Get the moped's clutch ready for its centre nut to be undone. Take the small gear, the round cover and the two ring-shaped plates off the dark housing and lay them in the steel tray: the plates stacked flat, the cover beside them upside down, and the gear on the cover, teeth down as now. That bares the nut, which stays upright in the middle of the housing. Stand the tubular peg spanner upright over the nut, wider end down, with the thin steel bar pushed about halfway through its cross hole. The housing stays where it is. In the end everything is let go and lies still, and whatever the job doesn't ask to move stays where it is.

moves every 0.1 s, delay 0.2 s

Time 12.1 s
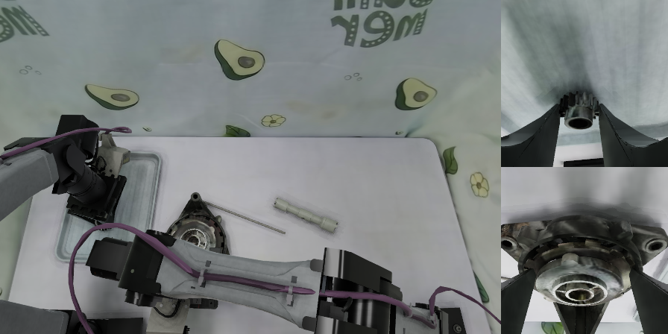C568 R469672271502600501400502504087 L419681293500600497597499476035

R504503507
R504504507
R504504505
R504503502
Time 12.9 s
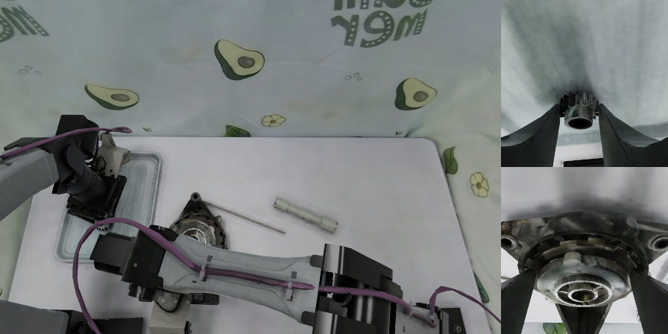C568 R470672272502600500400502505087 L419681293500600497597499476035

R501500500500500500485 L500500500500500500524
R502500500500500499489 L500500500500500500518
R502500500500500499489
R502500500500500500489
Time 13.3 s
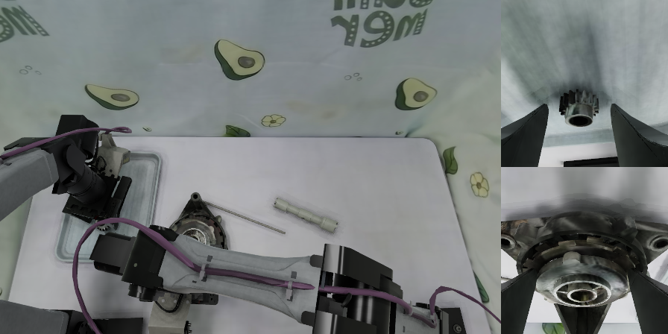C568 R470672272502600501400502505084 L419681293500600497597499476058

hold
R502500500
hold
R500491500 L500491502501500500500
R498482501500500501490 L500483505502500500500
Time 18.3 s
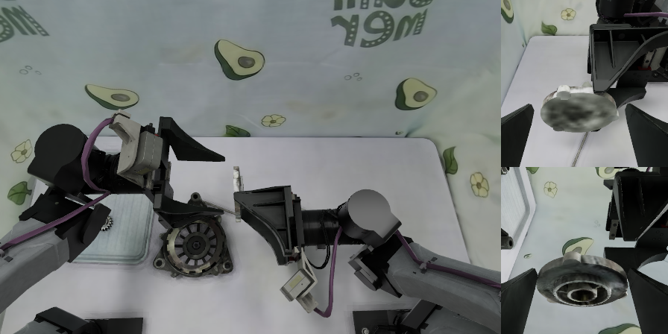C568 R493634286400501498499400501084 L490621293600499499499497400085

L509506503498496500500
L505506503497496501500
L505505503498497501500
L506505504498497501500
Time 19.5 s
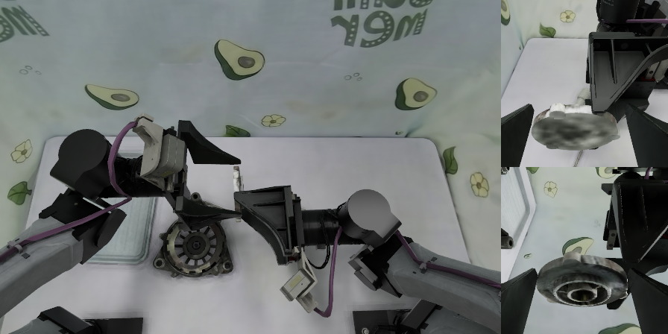C568 R493634287400501498499400501084 L495623292600500501501495400085

L500501503
L500501502
hold
hold
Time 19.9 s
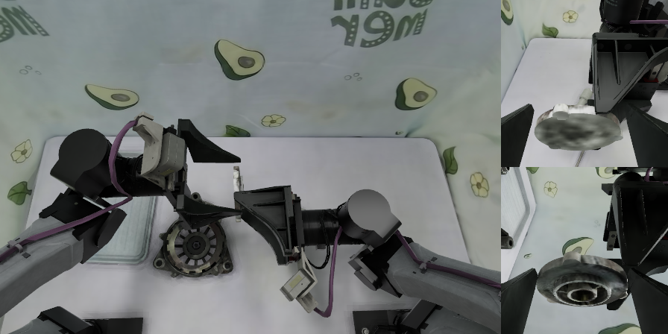C568 R493634287400501498499400501084 L495623293600500502502495400085

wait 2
L500504499
L500507500
L500509500
L500511499
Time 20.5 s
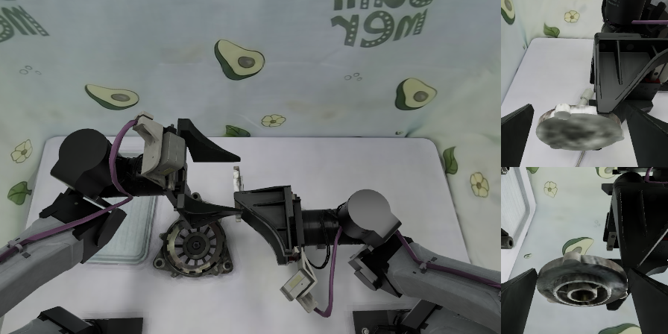C568 R493634287400501498499400501084 L495623294600499503503495400085

L499513498
L498516497
L498516496
L497516495497500502500
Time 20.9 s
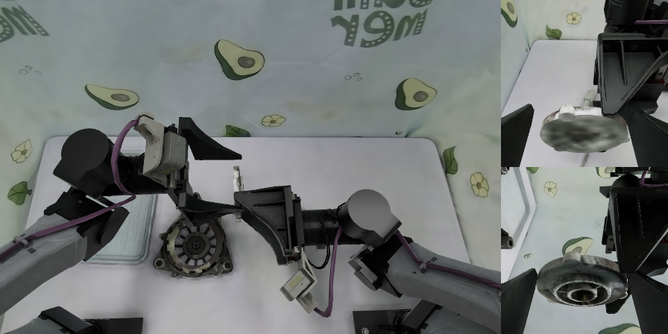C568 R493634287400501498499400501084 L496623295600498503503498400085

L497514495497500502500
L497514495497500502500
L497514495497500502500
L497514495497500502500
L498510496
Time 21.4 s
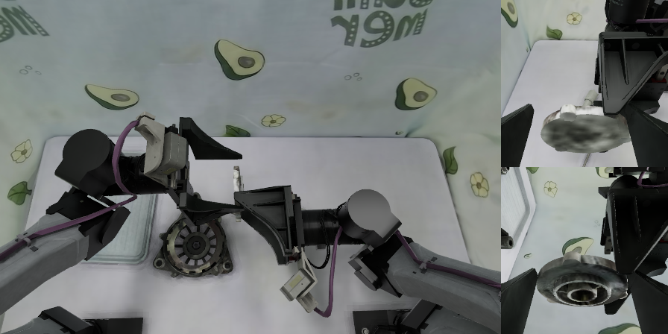C568 R493634287400501498499400501084 L496624294600499503503497400085

L499506497
L499502499
hold
hold
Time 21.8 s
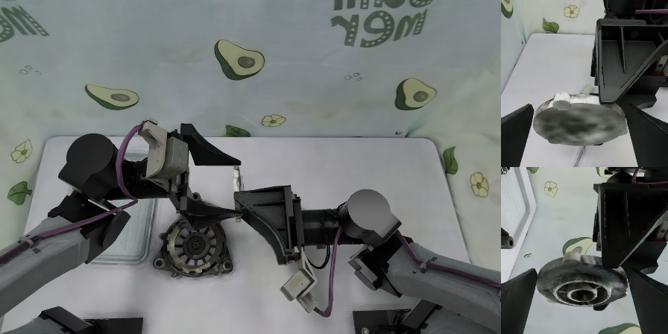C568 R493634287400501498499400501084 L495627294600500503503494400085

hold
L500500500501500500487
L500500500501500500487
L500500499501500500488
L500500499501500500488
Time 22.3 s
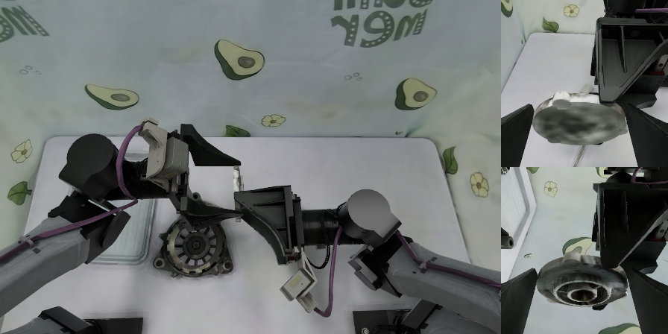C568 R493634287400501498499400501084 L495627294600500503503494400085

L500500500501500500488
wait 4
R500500500500500500514
hold
hold
hold
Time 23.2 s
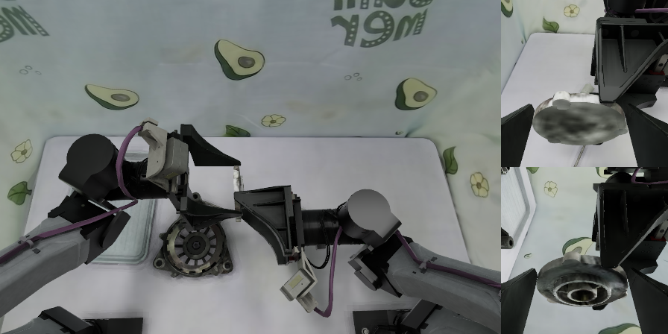C568 R493634287400501498499400500087 L495627293600500503503495400085

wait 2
R500500497
R500500494
R506500492
R513500491
R521500492 L494499500
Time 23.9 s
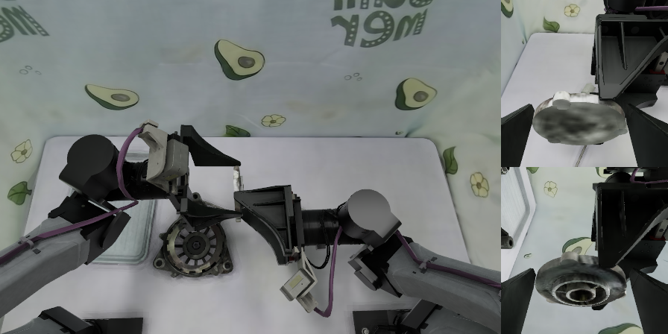C568 R493634287400501498499400501088 L495627293600500503503496400085

R527502494 L488499500
R523507496494502497500 L485503500492498501490
R515519493486502492500 L483504503486494501490
R511522494481504491500 L482505504480491502490
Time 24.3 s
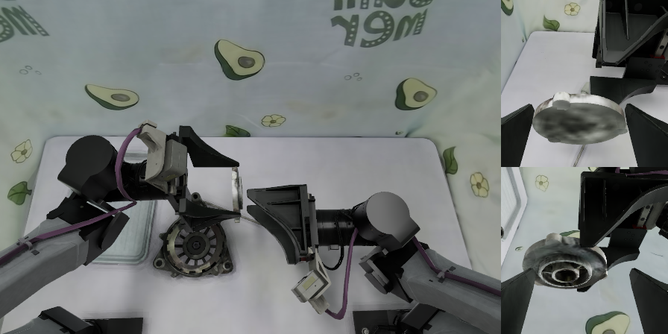C568 R499631287400499501501400499088 L493628294600501504505493400085

R511520498479506491500 L481506505476489502490
R512520502475510489494 L478507509472485502490
R513518506472513488494 L475509512468481502490
R514512509471517487493 L473511513465479501490
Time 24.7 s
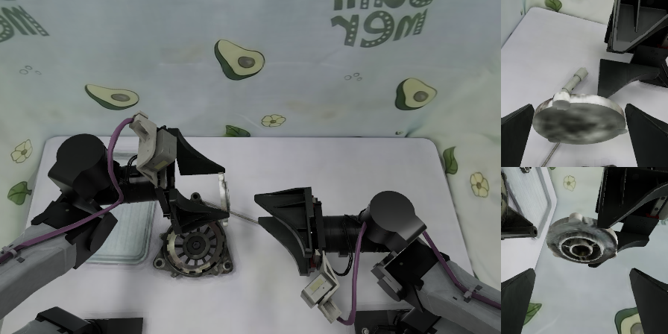C568 R502637284401511502490402518087 L488632294599507512513472405085

R514512510470518486500 L473511514465477501490
R515515511470520485495 L473511514465476500490
R515516510470521484500 L473510515465475500490
R515518510470522482495 L473508517466474500490
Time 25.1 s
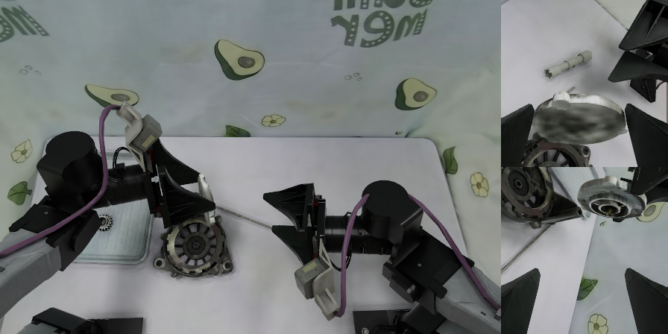C568 R507643286405531510478417551078 L480638297594521528535440428085

R515520509470522481500 L473506518468473499490
R515523508471523479494 L473500521471472499490
R516523506472523478500 L473496524473471498490
R516523506474524477494 L473495525474470498490
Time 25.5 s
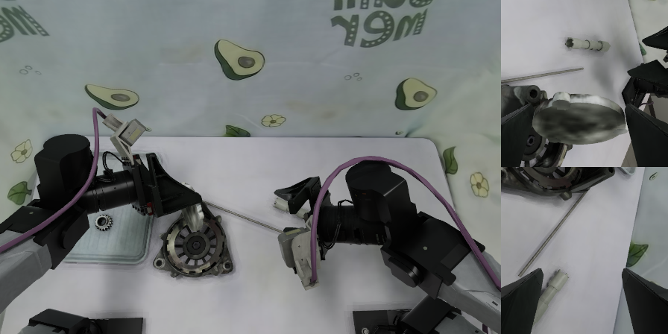C568 R512649288417554515477444579072 L470648298583541538553420471085

R517523506475524476500 L473497525473470499490
R518524506477525475494 L473500525473469499490
R519524505478525473500 L472502526473468500490
R519524504480525472494 L471504526474466500490
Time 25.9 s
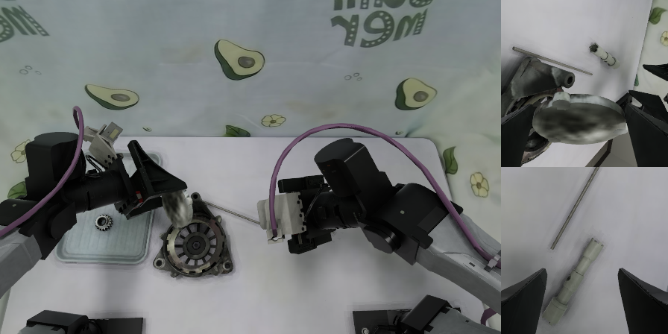C568 R517655290438578512487475596065 L462652301568558544558420516085

R519524504482524470500 L470504526474465501490
R520524504484524468494 L469505526475464502490
R521524504486523467500 L468506527476463503490
R521524504489522466494 L467507527477462504490
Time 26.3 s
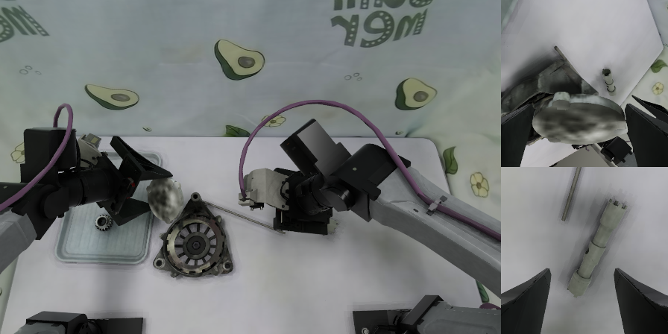C568 R523662291468595502507500600058 L453658304551576540549436559085

R522523504491521465500 L466508527477462504490
R521520503493518467495 L465509526477461506490
R519518503496515469500 L465510526478461507490
R516514502498511473500 L464510526480460509490
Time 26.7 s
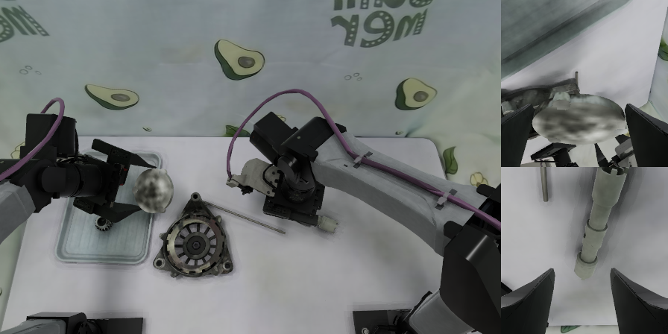C568 R529670293506599489532509594050 L442664307530591527523465591085

R514512501499508477500 L463511526480460511490
R511507499500505484500 L463512526481461512490
R508504498500503490500 L463514526483462513490
R506500496500501493500 L470520523489470511490
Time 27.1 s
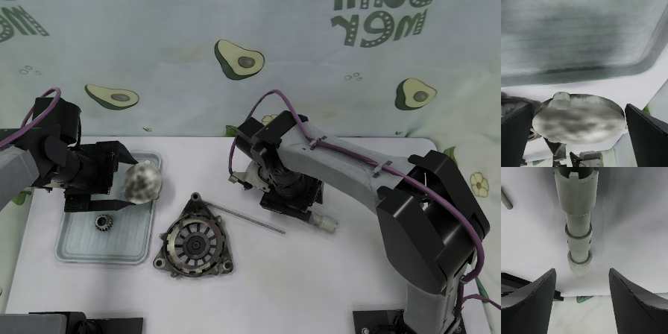C568 R532674295525596485542504591049 L434669310515598511496490599085

R504500495499500495500 L477527518494477509490
R505501494498500495500 L485525514498485506490
R504501494498499495500 L489521511500491503490
R503502495498499496500 L492513505499494502490
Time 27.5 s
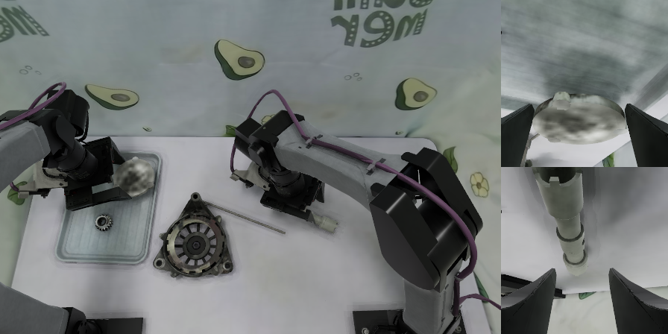C568 R533674295528595485544501590049 L427676314503600499471502596085

R502502497 L494510500498495501490
R502501499 L495507499498496500490
L495506499498496500490
L495506499498497500490
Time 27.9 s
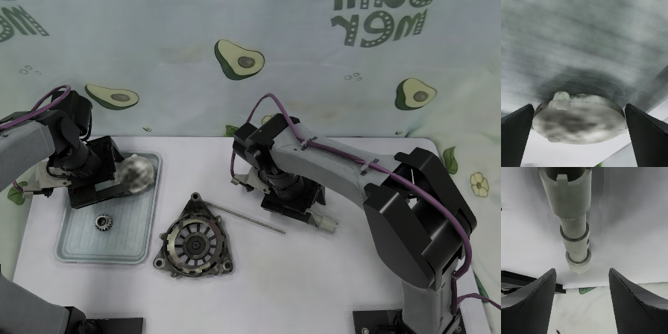C568 R534675294531594484544501590049 L426679317501600500467500595085

L496506500498497500490
L497505500499497500490
L498503500
hold
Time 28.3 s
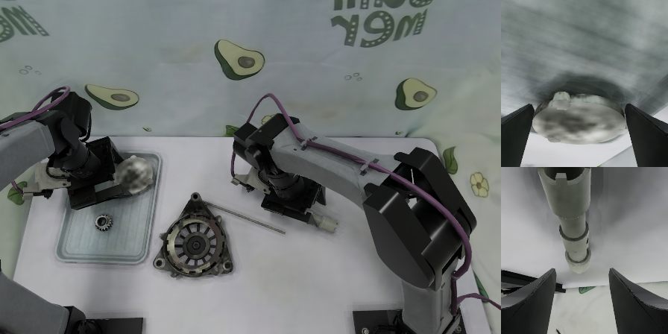C568 R534675294531594484543501590049 L426680316501600498465502594085

hold
hold
hold
L500500500500500500514
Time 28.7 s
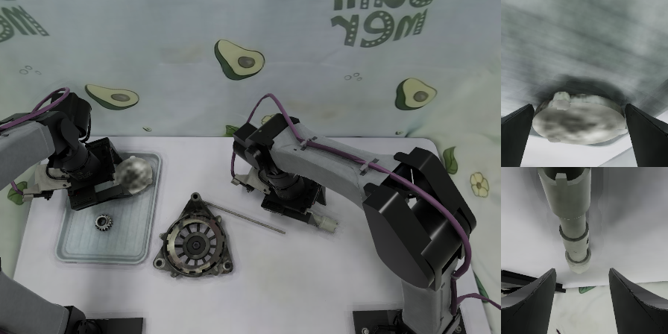C568 R534675294531594484543501590049 L425681316501600499464502593085

hold
hold
hold
hold
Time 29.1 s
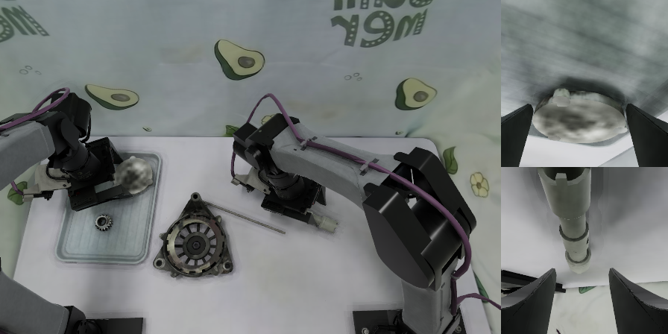C568 R534675294531594484543501590049 L425681316501600499464502593086

hold
L498500499
L495500498
L494500497
L493499497
L496499498
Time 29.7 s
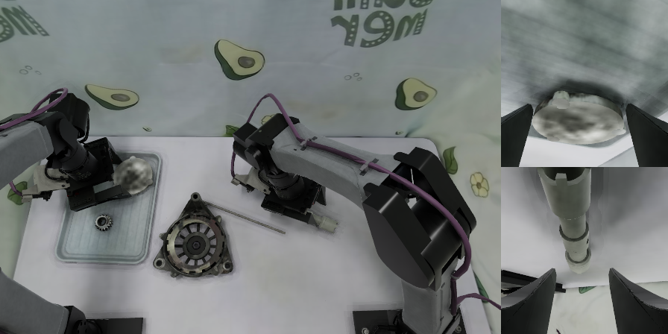C568 R534675294531594484543501590049 L424681316501600498463502593086

L499498499
L501498499501503500500
L501498499501503500500
L501498499501503500500
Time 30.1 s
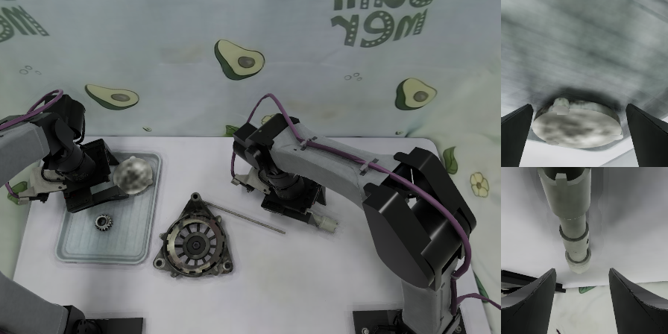C568 R534675294531594484543501590049 L423681316501600498462502592086

L501497500501503500500
L501497500
L500497501
L500497501
L500497501
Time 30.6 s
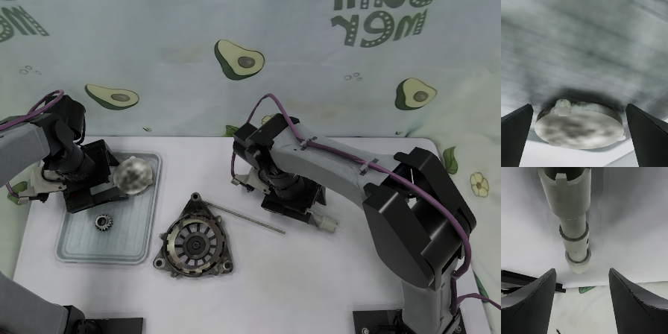C568 R534675294531594484543501590049 L423682315501600498464503593086

L500497501
L500498501
hold
hold
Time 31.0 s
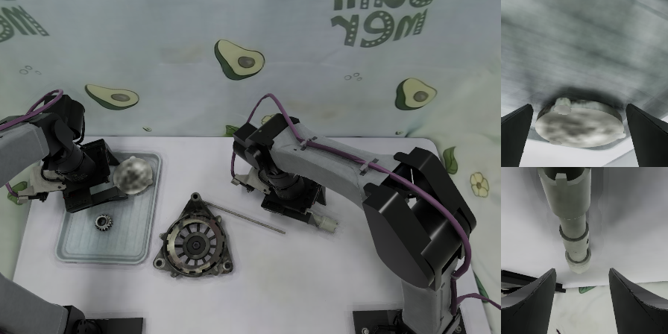C568 R534675294531594484543501590049 L423681315501600499464502593086

hold
L496494498
L491488496
L489480497
L490475497
L494472497
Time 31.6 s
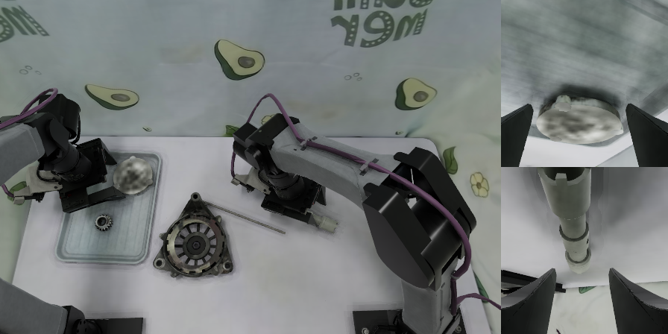C568 R534675294531594484543501590049 L421679314501600499464502593086

L495469497503502501500
L497480486504504501485
L496490480504504501485
L497501473501504500491
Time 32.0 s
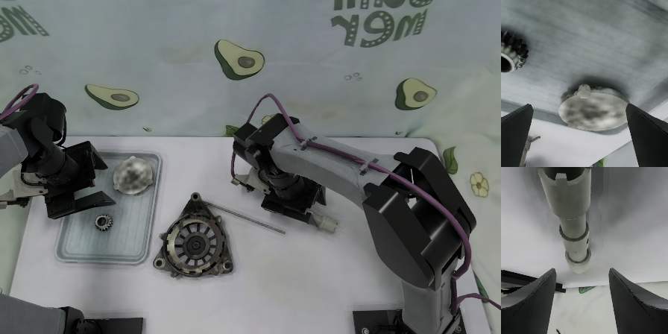C568 R534675294531594484543501590049 L419671310501600498465502594081

L498507473498504500490
L499507478499504500491
L499505481499503500495
L498503485
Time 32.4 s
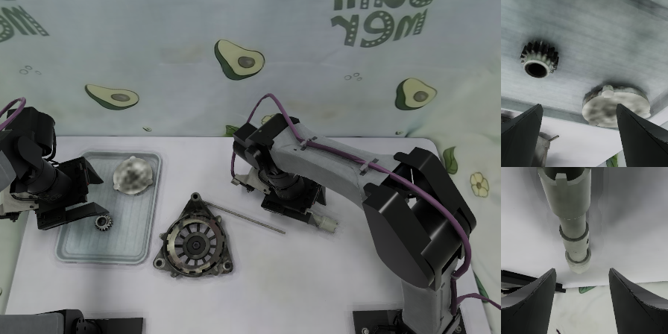C568 R534675294531594484543501590049 L419671300501600499468501595063

L499503488499502500500
L499503492
L499503493499502500495
L499503493500501500495
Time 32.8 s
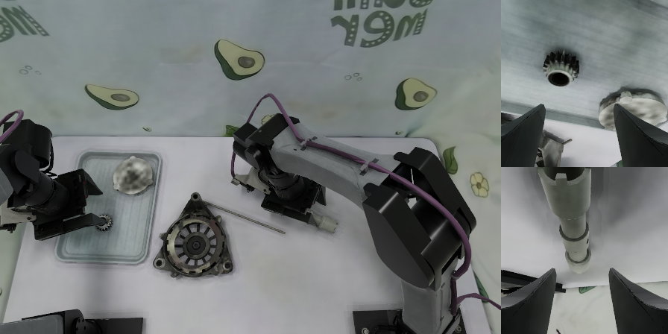C568 R534675294531594484543501590049 L419672296501600499470501595063

L499503491
L499503490499501500500
L499503493
L499503496
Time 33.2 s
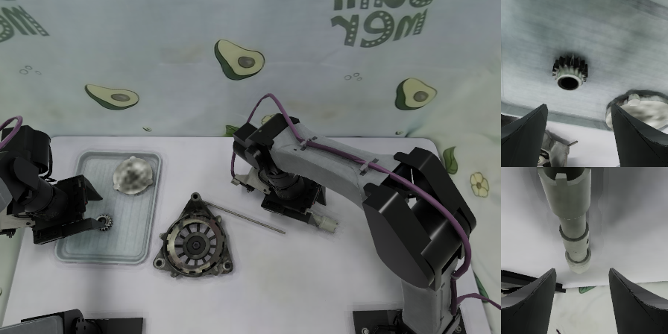C568 R534675294531594484543501590049 L419672294501600500471501596059

L499502497
L499502498
L500502498
L500501499
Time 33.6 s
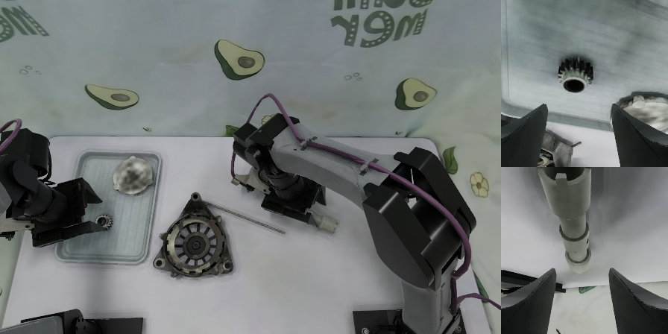C568 R534675294531594484543501590049 L418672293501600499472501596059

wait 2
L499508498
L498513497
L498515495
L499514496
L500513497
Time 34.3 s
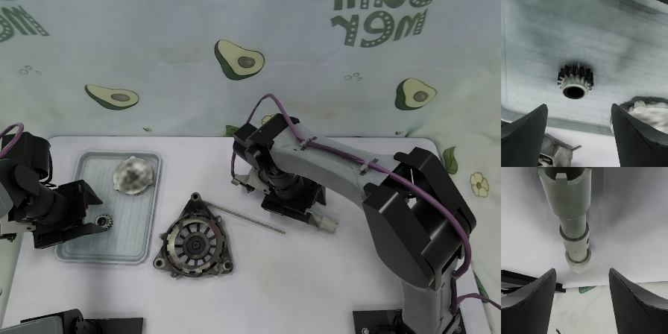C568 R534675294532594484543501590049 L418675293501600500471500596059

L500513497
L500510497
L500510497
L500511498
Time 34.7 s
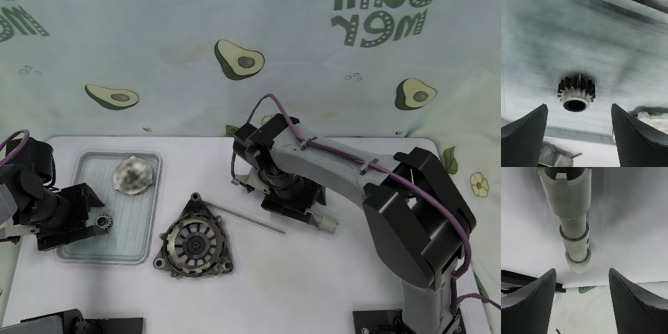C568 R534675294532594484543501590049 L418678292501600500472500596059

L500512497
L500510497
L500506497
L500504498
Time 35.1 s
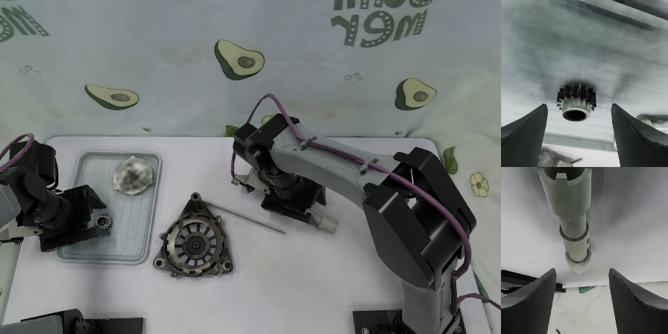C568 R534675294532594484543501590049 L418680292501600500472500596059

L500504498
L500504498
L500504498
L500503499
hold
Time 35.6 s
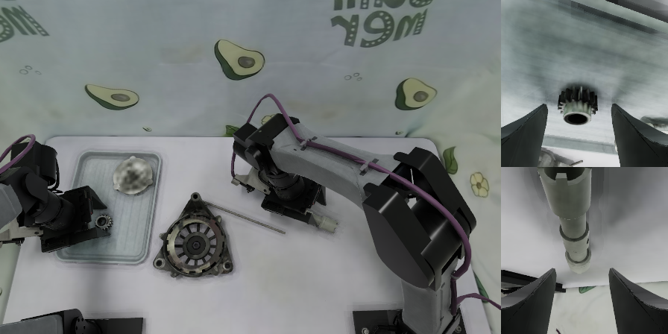C568 R534675294532594484543501590049 L418681292501600499472501596059

hold
hold
hold
L500500500500500500464
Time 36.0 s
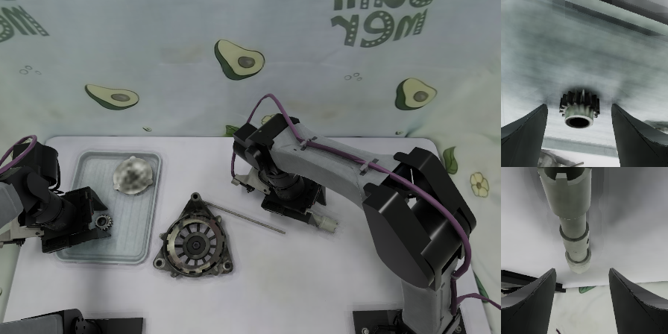C568 R534675294532594484543501590049 L418681292501600499472502596059

L500500500500500500464
L500500500500500500480
L500500500500500500488
L500499500500500500488
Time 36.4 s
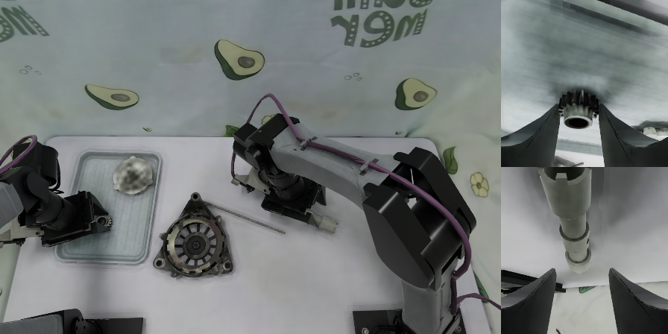C568 R534675294532594484543501590049 L418682292501600499472502596035

L500499500500500500488
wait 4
L499491503501500500490
L499482506502500501490
L499475506
L498469513506500501490
L502465522507502501490
L506464529506503501490
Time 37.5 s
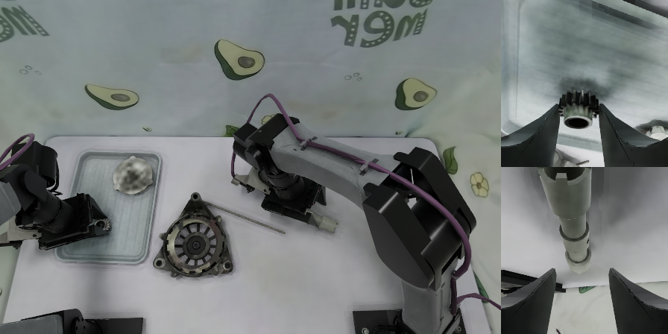C568 R534675294532594484543501590049 L418679289502600495472506596035

L511472541506505501490
L517483546504507500490
L521493546502507500490
L517494535501505500490
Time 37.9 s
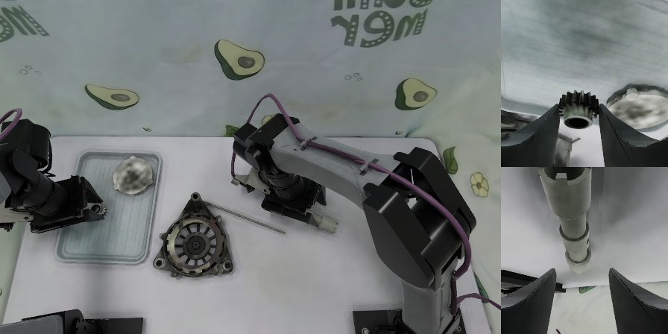C568 R534675294532594484543501590049 L419670297501600498476502597035

L518493536502504500490
L518493538502504500490
L519494540502505500490
L517494533502504500490
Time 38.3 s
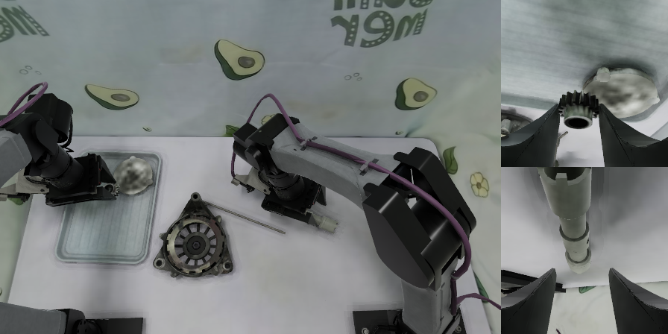C568 R534675294532594484543501590049 L425670310501600497484503599035

L512500524502502500490
L509505516
L507508512
L507508511
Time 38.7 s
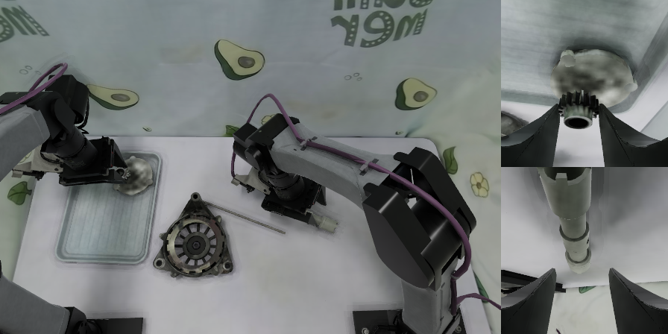C568 R534675294532594484543501590049 L428671316500600496488504599035

L507507508
L506508505
L506509503
L506510501
